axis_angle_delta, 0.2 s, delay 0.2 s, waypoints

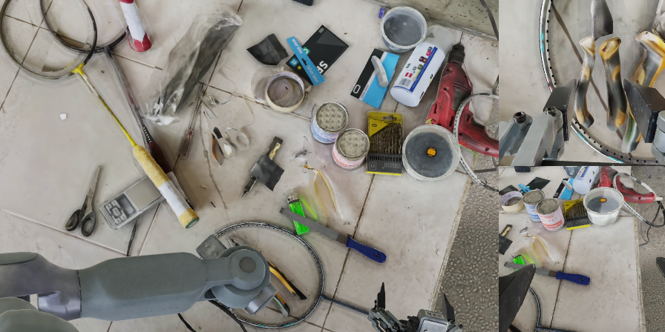R 294 -196 243, 80 15 -58, 16 -99 -3, 101. L 207 78 32, 0 0 -100, 90 -44 0, 41. Camera 110 28 1452, 23 8 -97, 34 -94 0

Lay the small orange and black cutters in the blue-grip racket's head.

left position: 0.1 0.0 -1.2; rotation: 0.64 -0.75 0.18 0.2; gripper: 0.0
